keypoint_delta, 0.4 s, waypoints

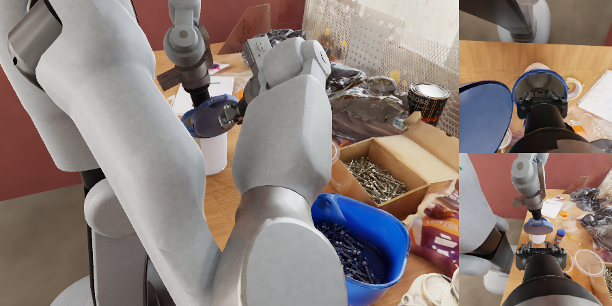R 1 421 665, -31 71 63, 90 0 44, 41. L -48 570 826, 19 98 9, -40 -1 91, 30. Camera 653, 0 60 80, 100 0 0

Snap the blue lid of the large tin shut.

R500500500504500502496500498 L507384503463505463449505493
